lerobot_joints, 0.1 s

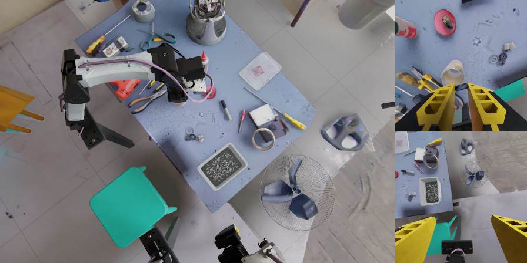R joints -13 78 98 -83 -6 -11, 278 -356 304, 47 0 -88, 0 -100 0, 94. L joints -23 120 110 -76 0 3, 390 148 129, 8 -4 -100, -43 -90 0, 20. Camera 279 -132 903, 11 16 -98, 83 -56 0
{"right_j1.pos": -13.0, "right_j2.pos": 77.5, "right_j3.pos": 97.5, "right_j4.pos": -82.7, "right_j5.pos": -5.7, "right_j6.pos": -11.4, "right_grip.pos": 100, "left_j1.pos": -22.5, "left_j2.pos": 119.6, "left_j3.pos": 110.1, "left_j4.pos": -75.6, "left_j5.pos": 0.4, "left_j6.pos": 3.4, "left_grip.pos": 21}

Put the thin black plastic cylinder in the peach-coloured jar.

{"right_j1.pos": -13.0, "right_j2.pos": 77.5, "right_j3.pos": 97.5, "right_j4.pos": -82.7, "right_j5.pos": -5.7, "right_j6.pos": -11.4, "right_grip.pos": 100, "left_j1.pos": -21.1, "left_j2.pos": 119.0, "left_j3.pos": 108.3, "left_j4.pos": -74.2, "left_j5.pos": 0.4, "left_j6.pos": 9.9, "left_grip.pos": 17}
